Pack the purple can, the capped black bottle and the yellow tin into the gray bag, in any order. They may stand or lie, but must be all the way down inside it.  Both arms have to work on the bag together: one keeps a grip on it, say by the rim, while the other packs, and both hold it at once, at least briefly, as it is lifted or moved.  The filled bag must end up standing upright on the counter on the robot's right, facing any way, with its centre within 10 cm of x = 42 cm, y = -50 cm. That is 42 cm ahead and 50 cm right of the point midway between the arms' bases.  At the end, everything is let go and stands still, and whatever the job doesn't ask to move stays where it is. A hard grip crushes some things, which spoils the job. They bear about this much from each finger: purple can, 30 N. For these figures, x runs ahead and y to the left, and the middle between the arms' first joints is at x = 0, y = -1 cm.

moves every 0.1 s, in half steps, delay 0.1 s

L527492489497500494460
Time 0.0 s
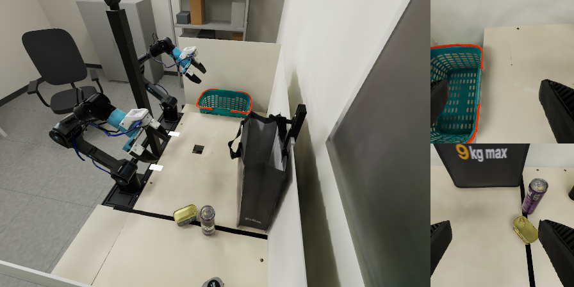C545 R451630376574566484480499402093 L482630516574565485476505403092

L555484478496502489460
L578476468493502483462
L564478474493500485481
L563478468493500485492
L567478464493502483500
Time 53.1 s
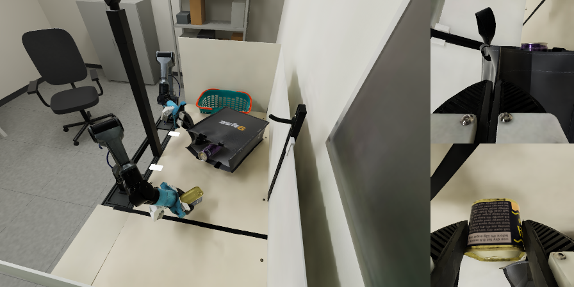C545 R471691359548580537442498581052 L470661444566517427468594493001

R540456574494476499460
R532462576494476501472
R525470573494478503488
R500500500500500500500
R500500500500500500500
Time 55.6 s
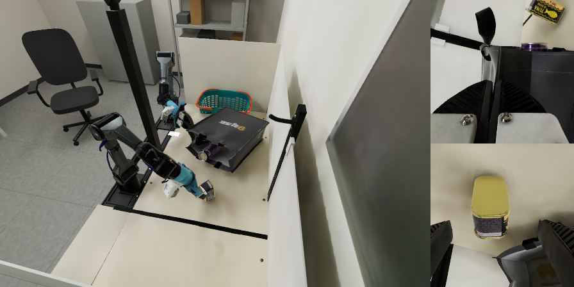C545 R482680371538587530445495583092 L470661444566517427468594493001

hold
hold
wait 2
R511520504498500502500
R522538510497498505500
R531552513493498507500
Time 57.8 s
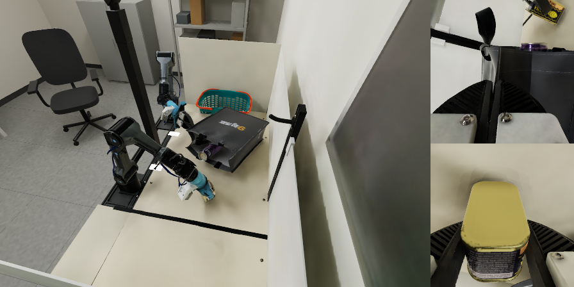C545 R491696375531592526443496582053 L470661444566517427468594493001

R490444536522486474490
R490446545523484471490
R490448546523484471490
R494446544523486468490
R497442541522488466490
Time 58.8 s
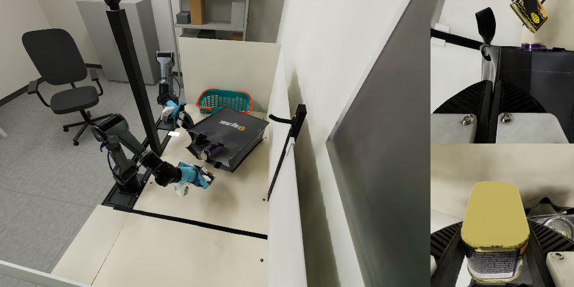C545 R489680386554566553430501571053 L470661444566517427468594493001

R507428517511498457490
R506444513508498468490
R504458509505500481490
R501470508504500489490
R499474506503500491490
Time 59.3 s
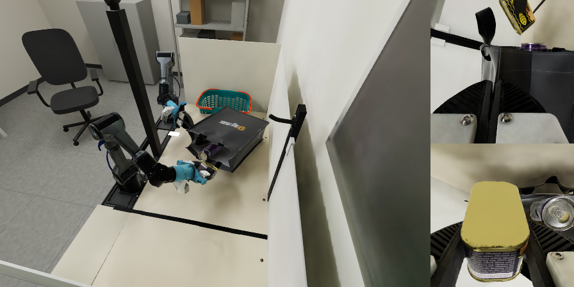C545 R491674388564553556430510571053 L470661444566517427468594493001

R499476506504500491490
R499476506505500493490
R499480506503498493490
R499488504
R498494502
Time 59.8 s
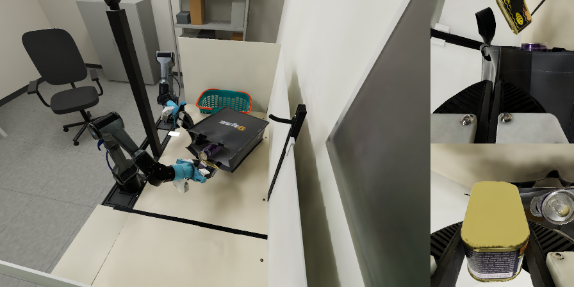C545 R490671388565551556430511571053 L470662444566517427468594493001

hold
hold
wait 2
R515504526507498503490
R532506551511496504490
R529506550511496504490
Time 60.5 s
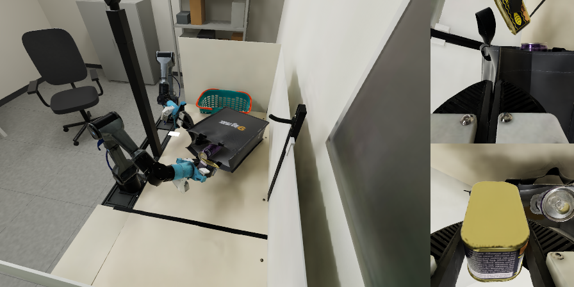C545 R492670391565549558429511570053 L470662444566517427468594493001

R536510554511496506490
R545510557513496506490
R546510551511498506490
R545516557511498506490
R544522563509498506490
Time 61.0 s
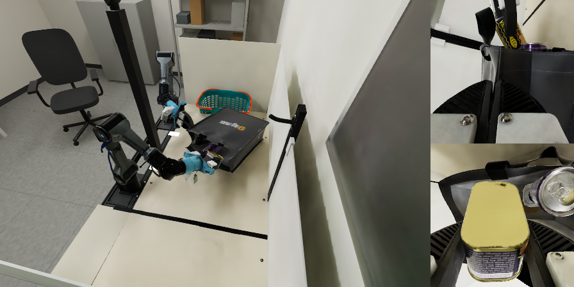C545 R497672403561546565426504567053 L470662444566517427468594493001

R535522549507498505490
R533522549505498505490
R536522553505498505490
R521522551505498503490
R503520552505494503490
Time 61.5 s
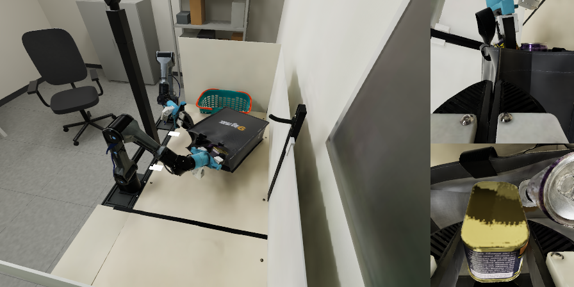C545 R503676413558544568425497566053 L470662444566517427468594493001

R483516544504490501490
R473516539505488503490
R466516537505486505490
R464512539507484505490
R462508539509482503490
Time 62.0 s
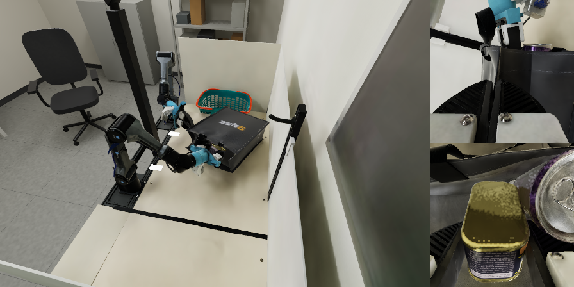C545 R500678420554542572422495562053 L470662444566517427468594493001

R462508539509482503490
R479510540509482503490
R495512541507484505490
R508514543507484505490
R518510544509484504490
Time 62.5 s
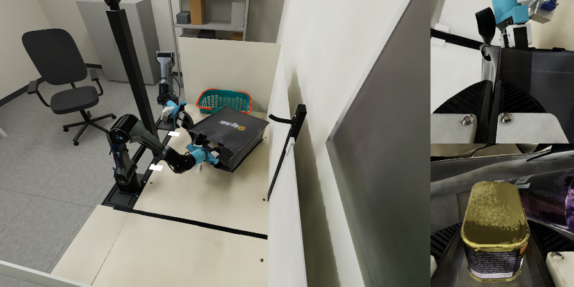C545 R496679427547540579416491554053 L470662444566517427468594493001

R520506519504492501490
R519502495500500500490
R523498471494510501490
R531498456492516499490
R532498452490518500490
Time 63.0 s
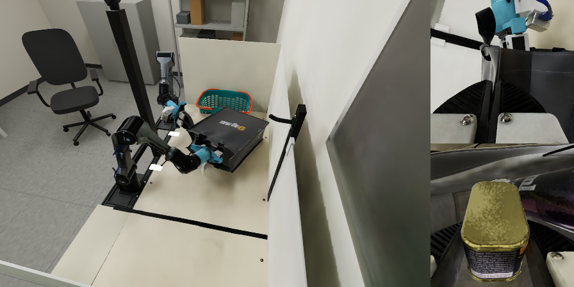C545 R500680428546539580416490553053 L470662444566517427468594493001

R522496466492512499490
R517494473494510499490
R516496475494508499490
R516498475493508497490
R516498475494508499490
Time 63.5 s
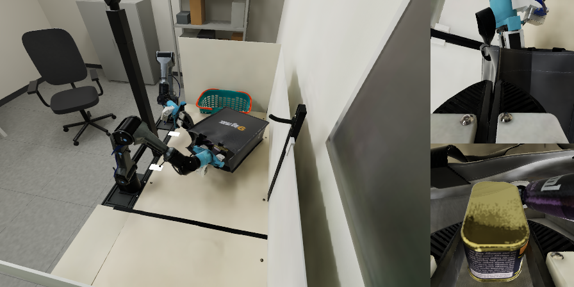C545 R504680421552541575420493560053 L470662444566517427468594493001

R514500477492508499490
R516500477492508499490
R513502481494506499490
R511502482494506499490
R513502479494506499490
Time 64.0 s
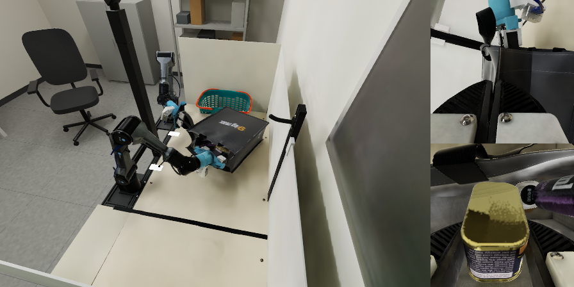C545 R506679418555542572423495563053 L470662444566517427468594493001

R511502482494506499490
R510502486494504499490
R506502491
R506502491
R507502493
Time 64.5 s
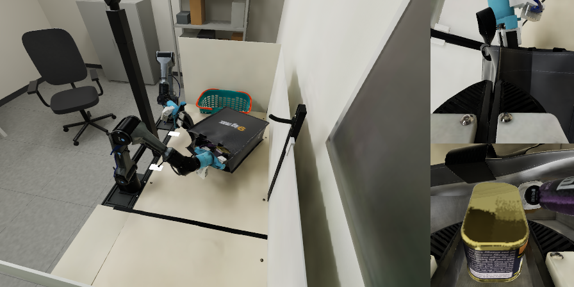C545 R507679417557543570424496564052 L470662444566517427468594493001

R505502493
R505502493
R503502495
R503502495
R503502495
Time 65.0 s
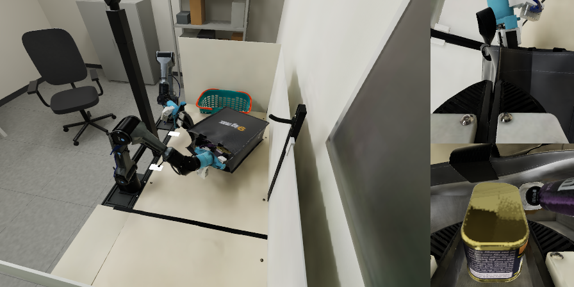C545 R507679416557544570424497564052 L470662444566517427468594493001

R503502495
R503502495
R503502495
R503502495
R503502495
R504502497
R504502497
R502502498
hold
R494500525507490503490
R485500551513478504490
R479500573519468505490
R468500591524460508490
R456498585522466510490 L497502496
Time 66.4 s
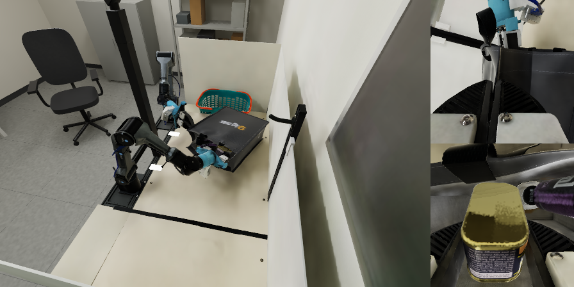C545 R508679420553542574420495560052 L470661445567517427468594493001

R447492577521472515490 L497502496
R446490562521480517490 L498502498
R445490557519482517490
R457494552519486515490
R469496552516490511490
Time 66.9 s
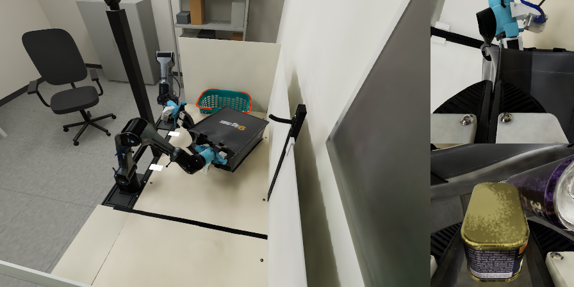C545 R504680428544540581416485553052 L470661445567517427468594493001

R479496553516492507490
R485498551516494507490
R488500524504496497490
R492498499489498486490
R491494483478496478490 L498504498
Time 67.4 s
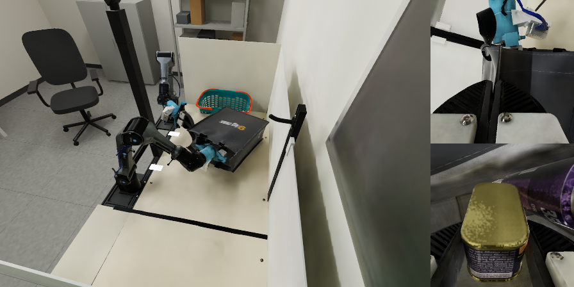C545 R505682431545541580418485554052 L470661445567517427468594492001

R493488475473496472490
R493484471472496470490
R493488471470496471490
R488492488482494481490
R488492492485494482490
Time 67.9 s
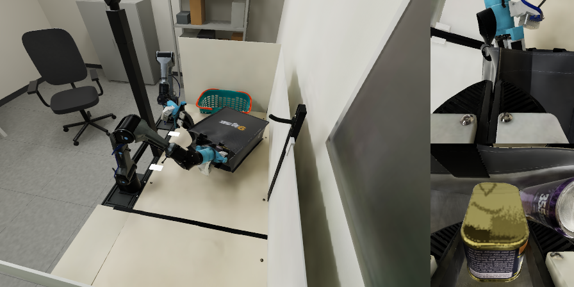C545 R508680422556547568419511558052 L470661445566517427468594493001

R487494494485494482490
R488494492483494483490
R490494500490494488490
R490494502492494489490
R489494504494494491490
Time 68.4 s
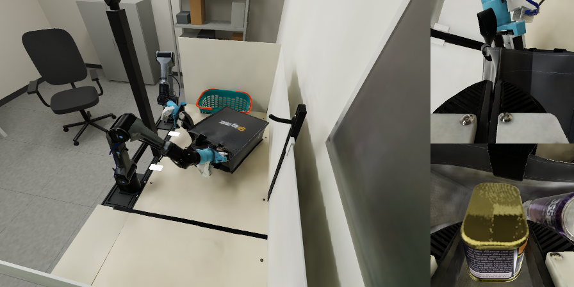C545 R509680417561550561422528556052 L470662444566517427468594493001

R488494502492494489490
R488494502492494489490
R490494502492494489490
R489494504494494491490
R488494510499494494490
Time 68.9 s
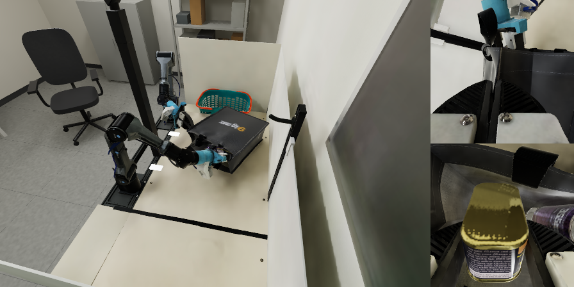C545 R510679414565550556425538554052 L470662444566517427468594494001

R486496515502494498490
R487496517504494499490
R487496517504492499490
R487496517504492499490
R487496519504492499490
R487496517504494499490
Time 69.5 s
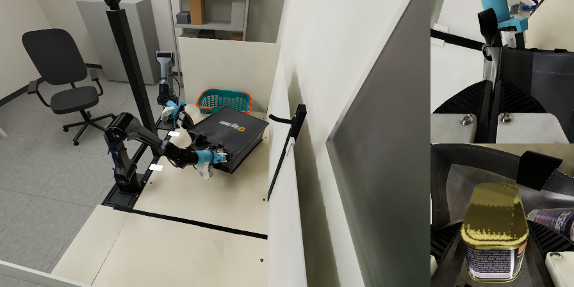C545 R510679413566550555425540553052 L470662444566517427468594494001

R489496516504494499490
R492496514504494499490
R496496511
R499496506
hold
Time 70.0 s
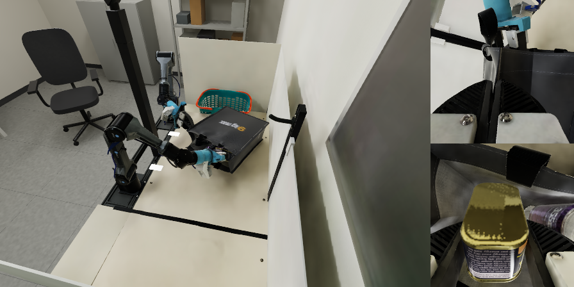C545 R508679415565549558424539552052 L470662444566517427468594493001

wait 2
R503492506500498498490
R504482509501496496490
R507470515503494493490 L500502500
R510460521504492489490 L500504498499500496499
R510452523506492489490 L497506496497500494499
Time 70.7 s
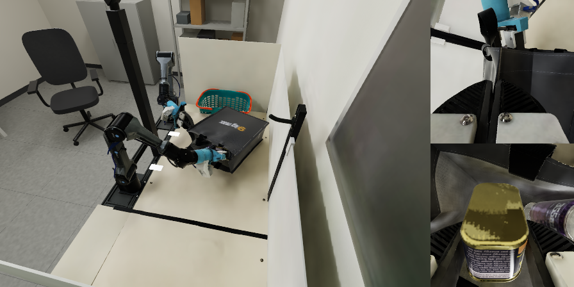C545 R509676416565547560424540551052 L470662444566517427468594493001

R510450525506490487490 L497508496497500492499
R507460519504492491490 L497506496
R507460519504494491490 L495508497499500496499
R506462521504492491490 L493512495501500496499
R506462521504492491490 L493516495
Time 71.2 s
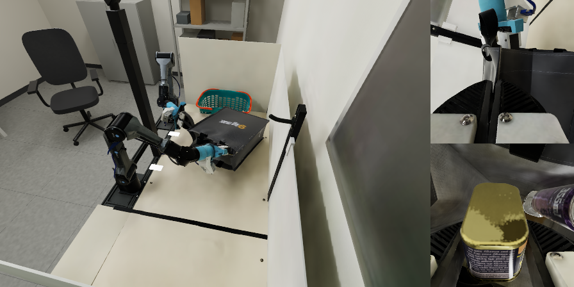C545 R511670418565542563424543549052 L470661444568512428471595488001

R504464520504492491490 L493516495
R504468520505494493490 L493518495504504497500
R503470518505494493490 L493520495
R503468518505494493490 L493520495504504497500
R505468517505494493490 L493518495
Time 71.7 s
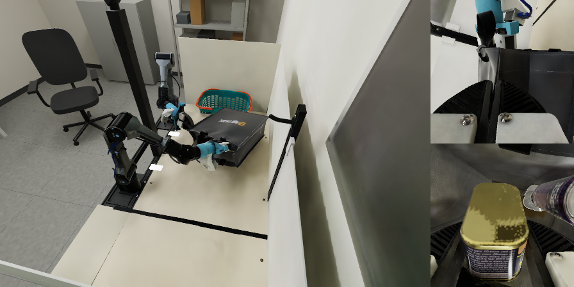C545 R511667421564539566424545547052 L470661444569509428473595486001

R505468517505494493490 L493518495504502497500
R505472515505496493490 L493518495506502499500
R502480514503496495490 L491518497506504499500
R502484512 L493516497506504499500
R502482512 L493516497506504499500
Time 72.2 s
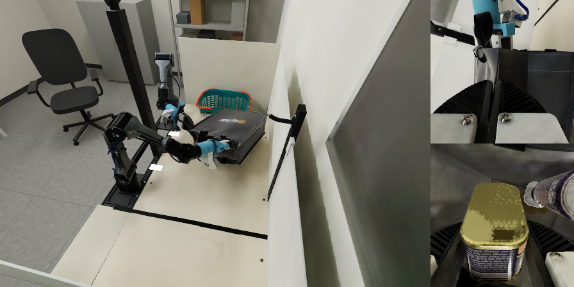C545 R512664421564537567424546546052 L470662444569508428474596485001

R502482512 L496512499
R502482510 L498506498
R501486508 L498504498
R501490506 L498504498
R501492504 L498504498
